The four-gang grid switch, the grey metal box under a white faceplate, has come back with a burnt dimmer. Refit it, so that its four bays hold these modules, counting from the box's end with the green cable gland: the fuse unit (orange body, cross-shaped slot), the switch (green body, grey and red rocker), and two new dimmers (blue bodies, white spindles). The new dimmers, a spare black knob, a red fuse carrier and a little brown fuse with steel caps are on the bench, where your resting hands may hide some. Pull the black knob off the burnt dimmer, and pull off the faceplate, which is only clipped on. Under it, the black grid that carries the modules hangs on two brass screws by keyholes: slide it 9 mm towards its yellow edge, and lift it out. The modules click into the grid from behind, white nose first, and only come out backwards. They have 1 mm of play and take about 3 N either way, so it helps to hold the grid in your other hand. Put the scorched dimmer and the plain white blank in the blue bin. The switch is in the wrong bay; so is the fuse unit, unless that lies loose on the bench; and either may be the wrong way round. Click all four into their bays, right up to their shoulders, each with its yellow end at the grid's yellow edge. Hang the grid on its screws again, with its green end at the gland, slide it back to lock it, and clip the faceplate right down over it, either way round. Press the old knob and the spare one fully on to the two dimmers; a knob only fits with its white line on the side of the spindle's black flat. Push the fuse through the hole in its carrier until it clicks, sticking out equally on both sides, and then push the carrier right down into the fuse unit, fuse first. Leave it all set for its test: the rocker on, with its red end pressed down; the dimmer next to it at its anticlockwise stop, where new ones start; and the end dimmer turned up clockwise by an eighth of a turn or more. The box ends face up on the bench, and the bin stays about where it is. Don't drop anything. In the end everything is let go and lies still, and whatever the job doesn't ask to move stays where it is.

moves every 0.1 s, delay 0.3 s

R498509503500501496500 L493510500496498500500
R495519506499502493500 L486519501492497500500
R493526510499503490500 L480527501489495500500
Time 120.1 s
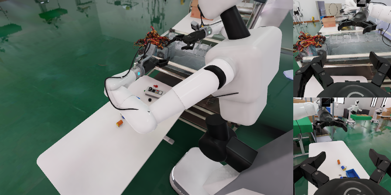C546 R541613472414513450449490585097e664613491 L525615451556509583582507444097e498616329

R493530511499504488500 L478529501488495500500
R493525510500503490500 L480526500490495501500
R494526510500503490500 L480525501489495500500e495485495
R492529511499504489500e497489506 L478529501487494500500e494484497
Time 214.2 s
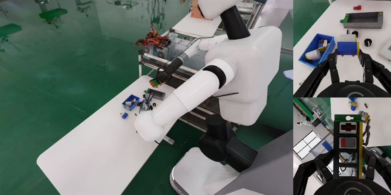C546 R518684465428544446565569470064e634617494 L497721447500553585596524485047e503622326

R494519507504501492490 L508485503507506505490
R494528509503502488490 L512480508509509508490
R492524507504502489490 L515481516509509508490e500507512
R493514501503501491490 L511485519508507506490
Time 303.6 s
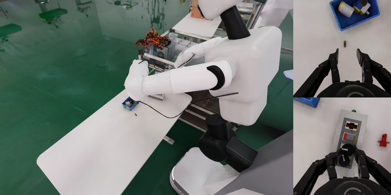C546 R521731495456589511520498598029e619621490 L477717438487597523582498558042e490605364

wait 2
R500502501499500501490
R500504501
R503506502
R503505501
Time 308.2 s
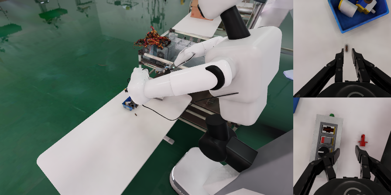C546 R524729512457587523529489595037e620620490 L475729440484596525582499557019e493612364

R503511512502502500500 L502510502501499502500
R501509510 L501509501
R501507509501501500500 L502508500
R501506507 L500505501501499501500
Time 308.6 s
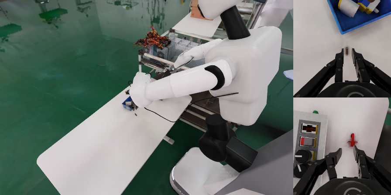C546 R526735521459586529533484593029e619623488 L474734440481595526582500558019e494616364

R500505505 L501505501
R501505505501501500500 L502505500
R501505505 L500504500
R500505504 L501505500500499501500
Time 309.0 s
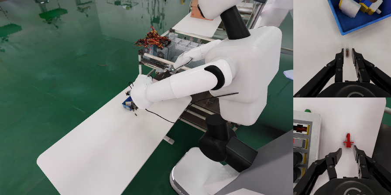C546 R526738525459586531534483593029e618625487 L475737441480594527581501558019e496618363

R500503504 L502505501
R500502502 L503503501
L502501501
hold
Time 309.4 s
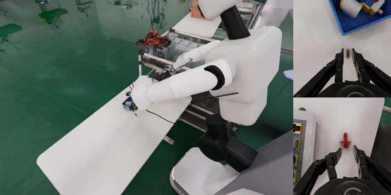C546 R527740527460586532535482592029e618625486 L474739441478594527581501559019e496619363

hold
hold
hold
hold
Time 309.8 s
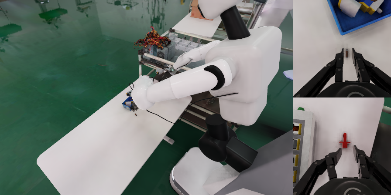C546 R527740527460586532535482592029e618625486 L474739441478594528581501559019e496619364

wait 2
L500509500
L499516501
L500517501
L500509502
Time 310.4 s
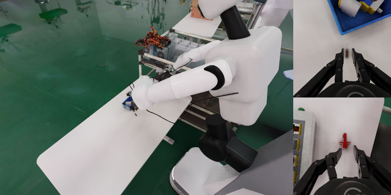C546 R527740527459586532535482592029e618625486 L474739441478594527581501559019e497620364

L500506502
L498507502
L499508501
L500507501
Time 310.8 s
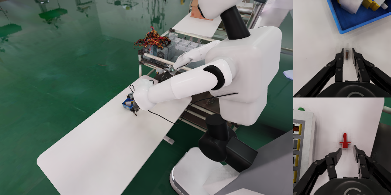C546 R527740527459586532535482592029e618625486 L475745441479594527581501559019e499622365

L500505501
L500505501
L500507501
L501506501
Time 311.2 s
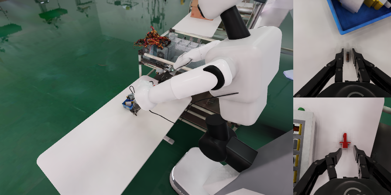C546 R527740527459586532535482592029e618625486 L474747441478594527581502559019e500624366

L501503501500500500481
L502502499500500500481
L500502497500500500491
L500502496500500500494
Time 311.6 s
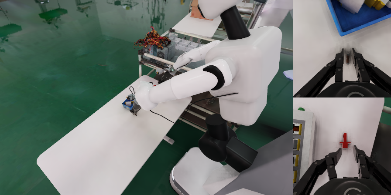C546 R527740527459586532535482592029e618625486 L474749442478594528581501559014e500625367

L500502496499500499494
L500502496499499499494
L500502496
L500502496
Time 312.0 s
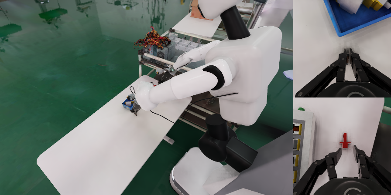C546 R527740527459586532535482592029e618625486 L474749443478593528581501558007e500625367

L500502496
L500502496
L500502496
L500502496
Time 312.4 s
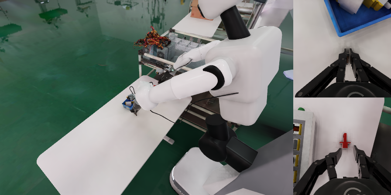C546 R527740527459586532535482592029e617625486 L474749443479594528581501559007e500625367

L500502496
L500502496
R498508500 L500502496
R497514501501501500500 L500502496
R497516499 L500502496
R496510498 L500502496
R497507500 L500502496
R498507501 L500502496
R498507500 L500502496
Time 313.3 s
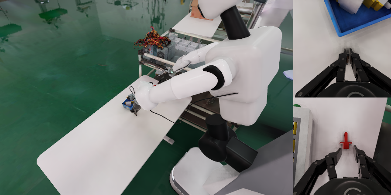C546 R526745527460585533536481592029e614628483 L474749443479594528581501559007e500625367

R498507500 L500502496
R498507500 L500502496
R499507500 L500502496
R498505499 L500502496
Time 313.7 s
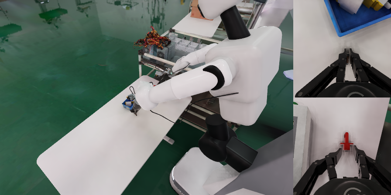C546 R525748528460585533536481592029e612629481 L474749443479594528581501559007e500625367

R498502499500500500471 L500502496
R499501499500500500471 L500502496
R500500500500500500484 L500502496
R501501500500500500486 L500502496
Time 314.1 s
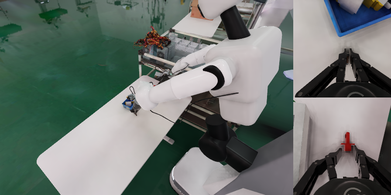C546 R525750528460585533536481592023e611629480 L474749443479594528581501559007e500625367

R501501500500500500486 L500502496
R502501500500500500486 L500502496
L500502496
L500502496
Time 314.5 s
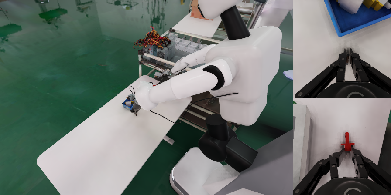C546 R524750528459585533536481592015e610629479 L474749443479594528581501559007e500625367

L500502496
L500502496
L500502496
L500502496
L500502496
L500502496
L500502496499500500514
L500502496499500500510
L500502497499500500507
L502502498
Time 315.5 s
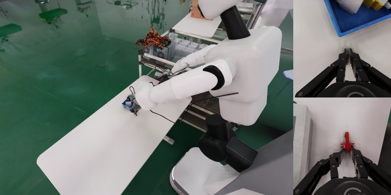C546 R524750528459585533535481592015e611630479 L474749443478594528581501559008e500625367

L502502498
L502502498
L503501497
L503500496
L502501496
L499502497
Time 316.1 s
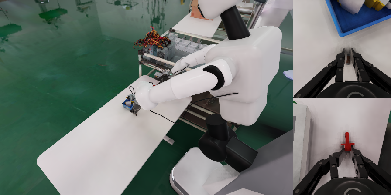C546 R524750528459585533535481592015e611630479 L474749442478594528581501559015e500625367

L498502497500500500485
L498502497500500500485
L498501496500499500493
L498501495499499500494
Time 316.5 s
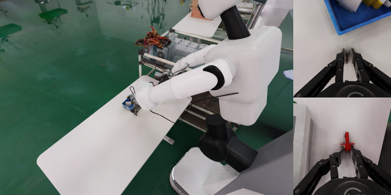C546 R524750528459585533535481592015e611630479 L475749443479594528581501559011e500625367

L498501495499500501494
L498501496
L498501497
L498501496
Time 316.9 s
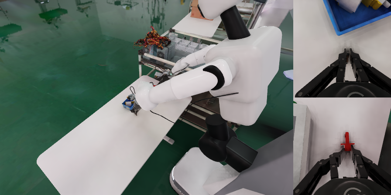C546 R524750528459585533535481592015e611630479 L475749443479594528581501559007e500625367

L498501497
L498501497
L498501497
L498501497
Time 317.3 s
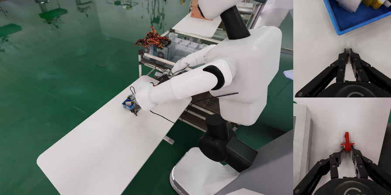C546 R524750528459585533535481592015e611629480 L475749442478594528581501559007e500625367

L498501497
L498501497
R501492500 L498492497
R501483500 L498484497
R496475500500498501490 L498477504502499499494
R493472500501497501490 L500476509503499499494
R493469487501492502490 L509475519507498496494
R491466475500485503490 L518474531512497492494
R495467472500482503490 L521472537515496490494
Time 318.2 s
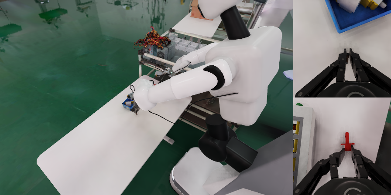C546 R525745526459586532534482592015e615627484 L476744442480594528581500559007e498622364

R498469474501483503490 L522471536515497490494
R499474476501484503490 L521474532513498490494
R499479479501486503490 L517477528512498491494
R500483486501489503490 L513482523510497493494e503506490
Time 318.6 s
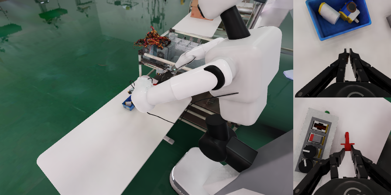C546 R523733515451584522514483597015e624621490 L484734453489590542577481561007e496620360

R500484484501488504490 L513482521510498493494e504507490
R501484483502486504490 L517478525511499491494
R501487487501489503490 L511482521509498492494
R500486487501489504490 L511482521510498493494
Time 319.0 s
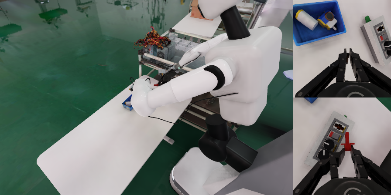C546 R524726505445583513495482598015e631616495 L492726464498583556573463558007e497621355

R500485484502486505490e513488505 L515480523511499491494
R501488489501490503490 L510484518509499493494
R501488490500490503490 L511483520510498492494
R500485485502486505490 L519481523512500490494
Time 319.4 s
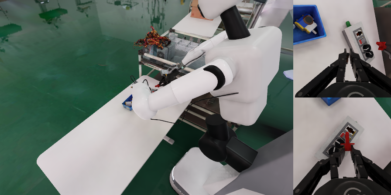C546 R526722496440580502473478594015e637611498 L500718473509573568567445550007e499624352

R500488493500492504490 L513485518508499491494
R501488493500491504490 L514484518509499491494
R500486489501488505490 L517482521512501492494
R501490491500492503490 L516488516508500491494
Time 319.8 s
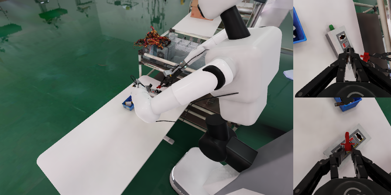C546 R528719490437577492459475588015e640608499 L505712480516562577560432542007e503630351

R500491493500494503490 L514488514507501492494
R498488494501492504490 L512487514508501494494
R499490495500493503490 L513490512507500494494
R498491496500494503490 L511492510506501495494
